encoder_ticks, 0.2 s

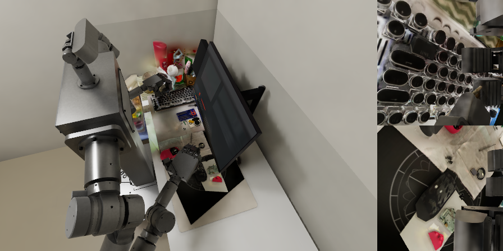R joints -130 58 -129 146 126 5 43, 267 -184 139, 7 28 -96, -96 -23 -14, 60, tips -61 -57 143, -75 -126 141, -50 -143 139, -6 -90 63. L joints -28 -128 -102 116 -153 -50 -26, 292 354 87, 35 -36 -87, 71 70 0, 0, tips -58 102 102, -55 108 108, -25 114 106, -11 105 32. Camera 181 -537 973, 16 55 -82, 96 -28 0
563,2705,579,3703,3487,2103,2533,60,-61,-57,143,-75,-126,141,-50,-143,139,-6,-90,63,1730,588,885,3369,302,1477,1747,0,-58,102,102,-55,108,108,-25,114,106,-11,105,32

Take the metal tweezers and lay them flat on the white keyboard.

563,2705,579,3703,3487,2103,2533,62,-61,-57,143,-75,-125,141,-50,-143,139,-6,-90,64,1718,589,882,3356,301,1474,1754,0,-58,102,103,-55,108,108,-25,113,106,-11,105,32
